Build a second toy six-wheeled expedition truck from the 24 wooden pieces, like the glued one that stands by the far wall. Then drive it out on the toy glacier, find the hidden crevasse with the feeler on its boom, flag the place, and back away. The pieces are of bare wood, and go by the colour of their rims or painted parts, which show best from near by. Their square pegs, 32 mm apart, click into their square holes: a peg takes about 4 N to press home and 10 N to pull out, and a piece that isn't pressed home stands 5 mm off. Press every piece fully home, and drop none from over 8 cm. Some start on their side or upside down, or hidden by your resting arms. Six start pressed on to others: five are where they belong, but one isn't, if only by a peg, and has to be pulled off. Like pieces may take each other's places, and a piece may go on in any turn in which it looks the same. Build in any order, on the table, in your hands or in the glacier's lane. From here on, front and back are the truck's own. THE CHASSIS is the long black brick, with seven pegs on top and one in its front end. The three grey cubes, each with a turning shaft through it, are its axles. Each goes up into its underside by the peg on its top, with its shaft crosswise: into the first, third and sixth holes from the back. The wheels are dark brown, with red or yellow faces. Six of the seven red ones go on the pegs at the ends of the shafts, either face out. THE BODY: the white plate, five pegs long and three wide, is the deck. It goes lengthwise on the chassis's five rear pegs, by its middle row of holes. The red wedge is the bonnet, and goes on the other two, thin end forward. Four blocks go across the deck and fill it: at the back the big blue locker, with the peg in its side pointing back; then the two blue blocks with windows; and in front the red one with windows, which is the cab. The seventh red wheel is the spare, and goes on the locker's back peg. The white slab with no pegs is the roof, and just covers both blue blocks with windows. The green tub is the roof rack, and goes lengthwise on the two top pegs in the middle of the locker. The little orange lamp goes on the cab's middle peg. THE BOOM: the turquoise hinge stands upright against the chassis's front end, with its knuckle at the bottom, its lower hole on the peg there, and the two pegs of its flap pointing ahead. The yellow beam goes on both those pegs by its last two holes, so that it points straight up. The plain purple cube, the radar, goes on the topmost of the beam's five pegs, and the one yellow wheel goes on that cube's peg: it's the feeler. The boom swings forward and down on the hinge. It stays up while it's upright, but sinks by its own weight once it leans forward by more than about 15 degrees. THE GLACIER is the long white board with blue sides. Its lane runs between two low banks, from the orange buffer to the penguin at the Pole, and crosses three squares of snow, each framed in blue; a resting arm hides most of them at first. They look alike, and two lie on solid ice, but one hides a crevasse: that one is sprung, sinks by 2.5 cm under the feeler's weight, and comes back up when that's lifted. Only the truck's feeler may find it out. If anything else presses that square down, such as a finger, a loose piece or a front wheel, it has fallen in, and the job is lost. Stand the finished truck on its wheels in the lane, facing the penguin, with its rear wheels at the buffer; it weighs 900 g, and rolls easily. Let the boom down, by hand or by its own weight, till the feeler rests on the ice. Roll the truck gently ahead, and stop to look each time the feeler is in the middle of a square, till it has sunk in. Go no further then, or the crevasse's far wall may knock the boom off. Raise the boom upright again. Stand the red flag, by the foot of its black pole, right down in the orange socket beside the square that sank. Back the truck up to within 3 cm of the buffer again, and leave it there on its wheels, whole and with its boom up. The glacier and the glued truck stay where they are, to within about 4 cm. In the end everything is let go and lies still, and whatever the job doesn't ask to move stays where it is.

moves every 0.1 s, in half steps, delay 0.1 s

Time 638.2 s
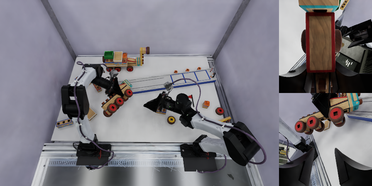C559 R501695344410508543535571561045 L467706362582555486555417498031

R504532495490498493500 L487542532586564539490
R503528498490498493500 L497542542589566539490
R503526498491498494500 L503538555593566538490
R502524499492498493500 L518534564596566536490
R500518497495498496500 L528530571598564535490
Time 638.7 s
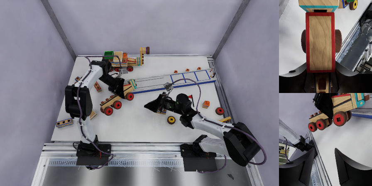C559 R502697344410511542537572559045 L469713365565574486556440443031

R500510497 L545526571600560531490
L557524567599556526490
L563532548590548521490
L566538536581542515490
L547538530562528509490
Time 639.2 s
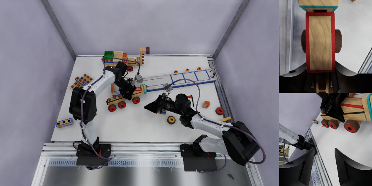C559 R502699343410513541537573558045 L480723367552585496530477408031

L530534527546516505490
L512518536537504503490
L503510540531500502490
L500508540528498501490
L500508540527498500490
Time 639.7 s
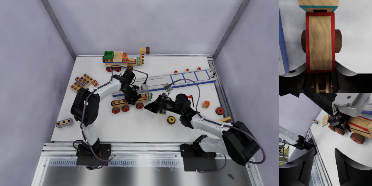C559 R502699343410513541537573558045 L485732364549587499520487403031

L498514534524498502490
L495516531522498503490
L497510532522498503490
L497506532521498505490
L497506532521498505490
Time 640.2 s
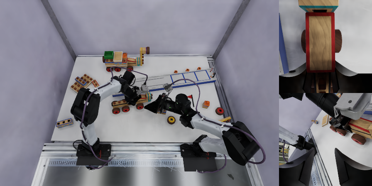C559 R502699343410513541537573558045 L485734364550587500519488403031

L497506532521498505490
L497506532521498505490
L497506532521498505490
L497506532521498505490
L495506534520496503490
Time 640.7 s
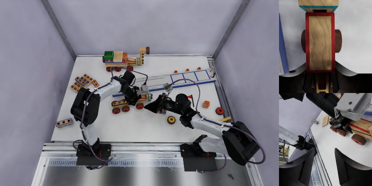C559 R502699343410513541537573558045 L485734364550587500519489402031

L495504531518496504490
L494504529517496503490
L494504529515496504490
L493502525512496503490
L493502520508498504490
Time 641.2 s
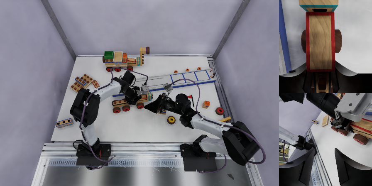C559 R502699343410513541537573558045 L486735366550586505519494402031

L494502512
L496500505
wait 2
L501494492494498499490
L501490482489498498490
L503490483489498498520
L503490483490498497520
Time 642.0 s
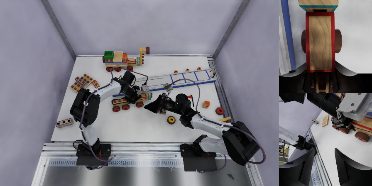C559 R502699343410513541537573558045 L485735367548587508519498402031

L503490483490498497519
L505490484490498497500
L505490484490500497500
L505490484490500497500
L508490487492500496500
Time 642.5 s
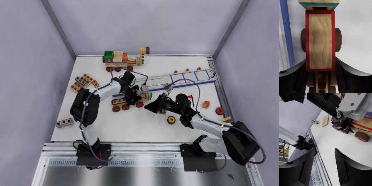C559 R502699343410513541537573558045 L484735367548588507520497402050

L507490482489502496500
L507492475486504495500
L499488476486506498500
L496488478487504500500
L489470478488504501500
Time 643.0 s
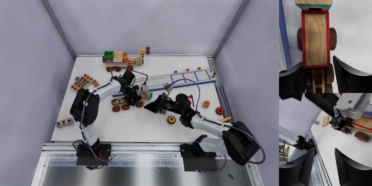C559 R502699343410513541537573558045 L484733365548587503520492402050

L482454476488504501500
L475432483490500503500
L471412491492494503500
L457412519495474506500
L442420546497454510500
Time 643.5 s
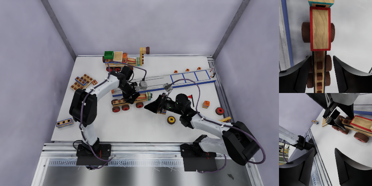C559 R502699343410513541537573558045 L481724365547588499523487404050

L420444564496434515500
L405464573494422519500
L396484572491416522500
L395498573491414522500
L391510571490414520500
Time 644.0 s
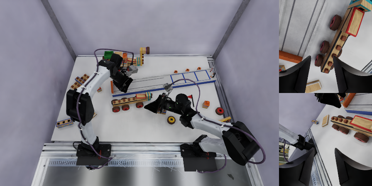C559 R502699343410513541537573558045 L468711379540590517560489421050

L390512569491412519500
L387510566495412516500
L386508565497412517500
L384510561499412516500
L381512561501412514500
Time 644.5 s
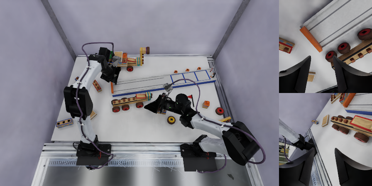C559 R502699343410513541537573558045 L448711392520593530592492462050

L376514557502412513500
L373516554505412514500
L371516551508412514500
L371516551511412514500
L366516552514414515500
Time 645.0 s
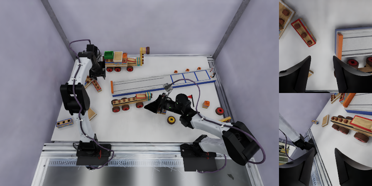C559 R502699343410513541537573558045 L426713401499594534599496514050

L362516552516414515500
L360520549519414516500
L357522546520416517500
L359528542523420518500
L361532538523426518500
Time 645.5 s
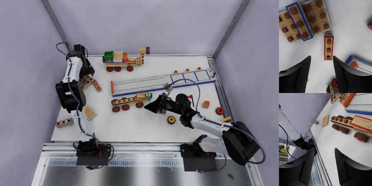C559 R502699343410513541537573558045 L403717408478592533580498560050

L387542526516444515500
L414552514508462514500
L449542508502478513500
L472534506501490512500
L484526502498494511500
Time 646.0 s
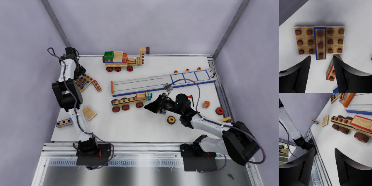C559 R502699343410513541537573558045 L387722411466589531560495580050

L486522501498496511500
L486520501497496510500
L484520499497496510500
L487518500497496510500
L492516499498498507500
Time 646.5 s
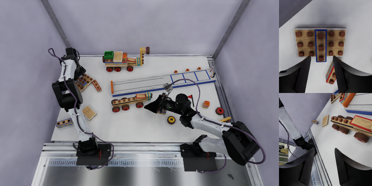C559 R502699343410513541537573558045 L385723411463588531559496581050

L497510500
hold
hold
hold
hold
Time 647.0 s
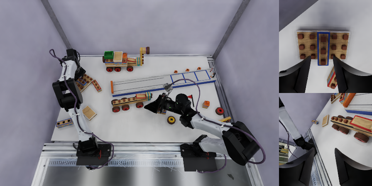C559 R502699343410513541537573558045 L384725411460587530558499581050

hold
L500516503
L499530506
L500534507502500499500
L500538507
L499532508
L496524511
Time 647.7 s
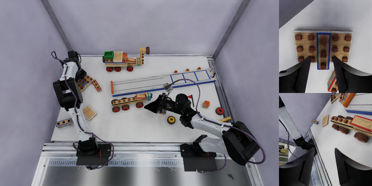C559 R502699343410513541537573558045 L384730411461587529558499581050

L496522511
L497520510
L498522507
L499522506
L498520504
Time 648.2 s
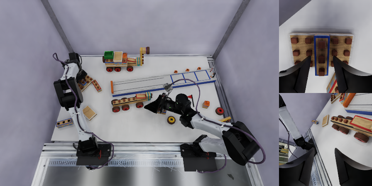C559 R502699343410513541537573558045 L384734412460587530558498581050

L498514504
L498508504
L500504503500502500491
L498504501500502500491
L500504500500502500493
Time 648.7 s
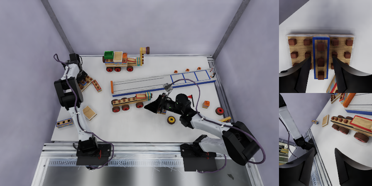C559 R502699343410513541537573558045 L384736413460587530558498581045

hold
hold
hold
L500500500500502500460
L500500500500500500460
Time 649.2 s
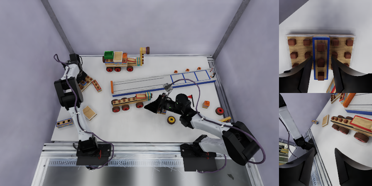C559 R502699343410513541537573558045 L384736412460586530558498581037

L500500500499500498470
L500500500499500498470
L500500500499500498470
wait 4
L504482489495500496490
L508464477489500496490
L533430473486504495490
L554396475486508495490
L592370479492514496490
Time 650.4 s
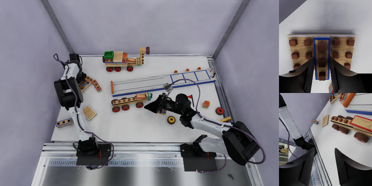C559 R502699343410513541537573558045 L384734410461589526559502581031

L623354481498520497490
L651356468500524497490
L657348456503524498490
L653348444507522500490
L645356437509520498490
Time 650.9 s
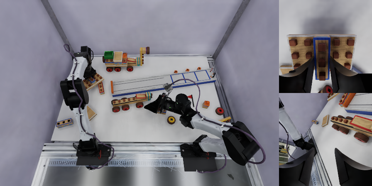C559 R502699343410513541537573558045 L409720407467591525571507570031

L641372425510518500490
L637384416510518500490
L633400404510516500490
L628414390508516501490
L621432381506516501490
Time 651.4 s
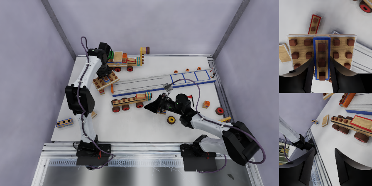C559 R502699343410513541537573558045 L439704395474591533583503555031

L616442377508516501490
L606456371510516500490
L600464369513516498490
L591480368516516495490
L586494371520516493490
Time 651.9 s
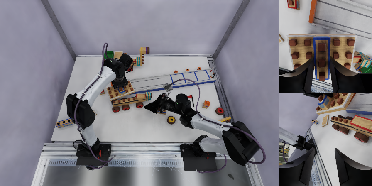C559 R502699343410513541537573558045 L465700372481591538593503538031

L580520379523516491490
L577540388525516484490
L559570404524512482490
L544588418523510481490
L517596443521504485490
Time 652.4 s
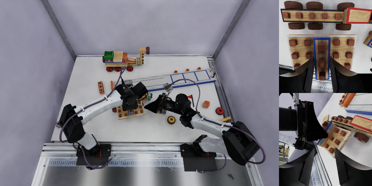C559 R502699343410513541537573558045 L479714343490589544598501519031

L501596462518502487490
L495566486516498488490
L494540499514496489490
L504510512514496489490
L509500516514496489490
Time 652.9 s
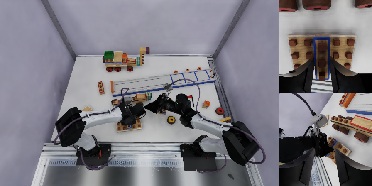C559 R502699343410513541537573558045 L475735333491589544599502515031

L505498514512496493490
L497502510509496498490
L498500507507496500490
L496500505506496498490
L498498504506496498490
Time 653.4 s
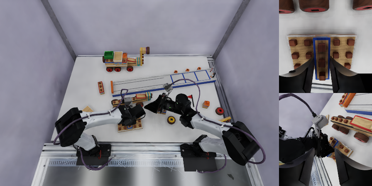C559 R502699343410513541537573558045 L476736334493588547599500515031

L498498504504496499490
L498498504
L498498504
L498498504
hold
R519506481492496493500 L498498501504496499516
R538514464486492488500 L500498503503496498516
R572504439484490489500 L487476490498500504515
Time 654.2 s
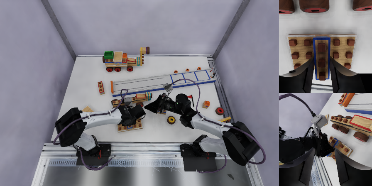C559 R503699343410514541538573557045 L476736334493587548599499516037

R594494418484488492500 L472452476490504513500
R599498402486490495500 L482420469487512512500
R593502394488490497500 L492394466484520512500
R569510412492494499500 L530394470474548509500
R551512435496498498500 L552406469463576507500
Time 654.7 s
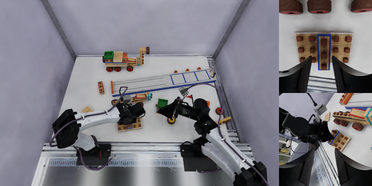C559 R521691332411511544538571559045 L476727333492588547599501514045

R523520461493496498500 L568430477457598509525
R509528478486494495500 L575450484456610508525
R500528487486494495500 L575464497461616504518
R498522491489494496500 L576468506466618495500
R497516492493496498500 L579468516475618486500
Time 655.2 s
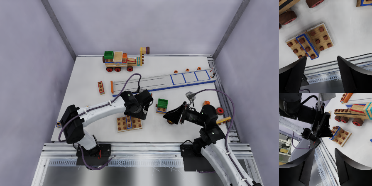C559 R526691326411510544538571560045 L491715334511595531594500466070

R498514494493496498500 L585470524480620480500
R498512494494496499500 L588476532489618476500
R499508496 L593478538496618468500
R499506498 L594482543503614463500
L600480551509612456500
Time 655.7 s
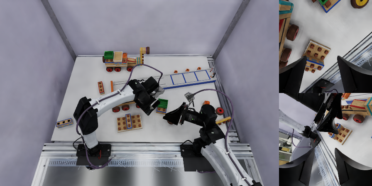C559 R526693325410512542537572558045 L504714342531595510558490419070

L604482560518608450500
L606484563521606445500
R501496502 L606492563526598444500
R501496502 L605498564527590445500
L585510544519566456500
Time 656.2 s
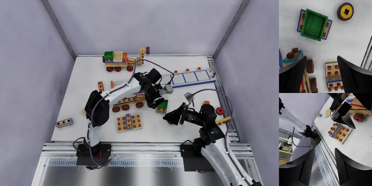C559 R526693325410513542537573558045 L518717355551586496507491401070

L566520526511546467500
L548506507504530475500
L536492498502522479500
L527484493499518481500
L523484491495516484500
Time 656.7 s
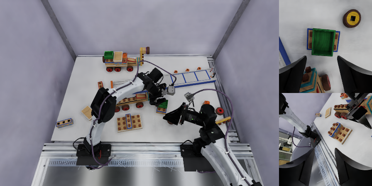C559 R526693325410513542537573558045 L524722360558581492488498401070

L519486489495516486500
L518486487495514486500
L516486488494512489500
L513488490496508491500
L511490494495506494500
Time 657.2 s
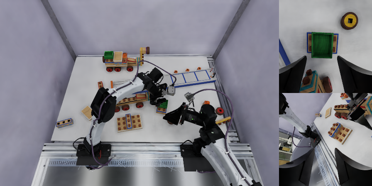C559 R526693325410513542537572558045 L526722359561579488483499401070

L506492498496502495500
L504492499
hold
hold
hold
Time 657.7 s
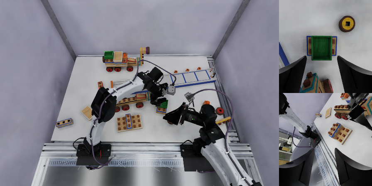C559 R526693325410512542537572558045 L527721359563577486481498402070

L506518501
L511534502501500502500
L514536502
L517544500
L516542498
L513542498
L511544494
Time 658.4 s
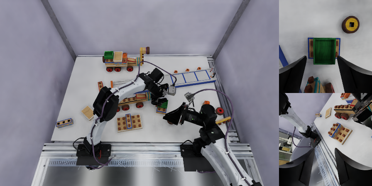C559 R526693325410512542537572558045 L529724361563576486481498402070

L510544490
L506538488
L506538488
L506538488
L506540488
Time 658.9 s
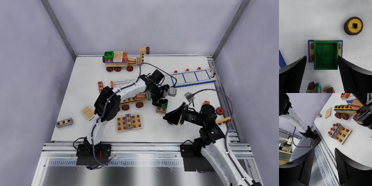C559 R526693325410512542537572558045 L531727361564576487481499402070

L503540488
L500534487
L500528490
L500524490498498504491
L499524488498498504491
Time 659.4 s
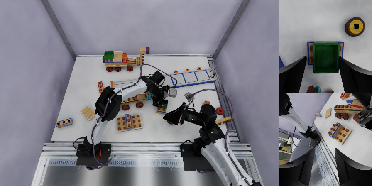C559 R526693325410512542537572558045 L532729361564576486481499402069

L499524488498498504493
L498522491
L499516496
L498506501
L498502504501498502460
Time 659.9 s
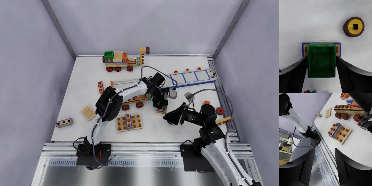C559 R526693325410512542537572558045 L532732359563576485481497402062

L497502502501498502460
L496500501501500502460
L496500501501500502460
L496502501501500502460
L496500501
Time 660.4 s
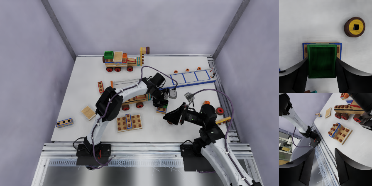C559 R526693325410512542537572558045 L532732359563576486481498402052

L496500501
L496502501
L496500501
hold
L496502501
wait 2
L492482496496496505490
L488464491494494509490
L493428498491476504490
L500392503487458500490
L509358508481436484490
L518326514481420471490
L524308515481412454490
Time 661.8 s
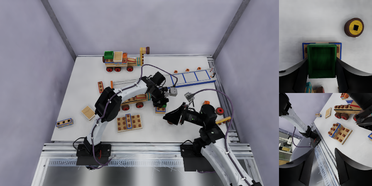C559 R526693325410512542537572558045 L529728359560580492501489401052

L522310513480410445490
L515332506475412439490
L513348510470414435490
L507356510466418428490
L504352512467420422490
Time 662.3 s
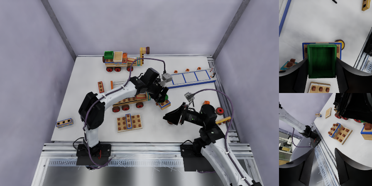C559 R526693325410512542537572558045 L528708358571568517548471417052

L497346510469426414490
L490340513471428410490
L478340514470432403490
L470342513471438400490
L460348507471444397490
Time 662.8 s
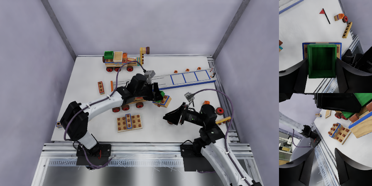C559 R526693325410512542537572558045 L522697355578550538562435456052

L452352503473450396490
L441360494476456393490
L432366488479460394490
L425378483482468399490
L424388482487472405490
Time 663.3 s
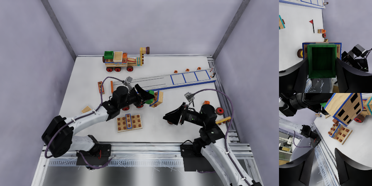C559 R526693325410512542537572558045 L508692351579527555536407494052

L435408483494480425490
L445428483500486440490
L470426493508494457490
L484424499513496468490
L496416505517498473490
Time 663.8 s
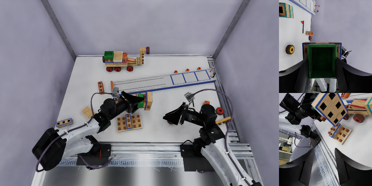C559 R526693325410512542537572558045 L497692347576514563510401510052

L501416504519500476490
L500422503519500479490
L500424503517500480490
R499496498516488488500 L500430503519500481490
R496492495531478477500 L500438503515500484490
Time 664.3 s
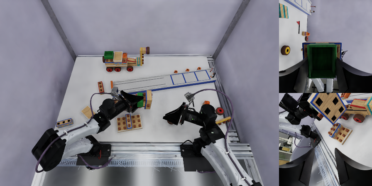C559 R526693325410512542537572559045 L497688348576509564505400508052

R494474505549464469538 L502454503512500489490
R491456512561456465538 L502468503508502494490
R487442527572450469527 L502478503505500496490
R485438534577446473500 L501490502
R479438545579446479500
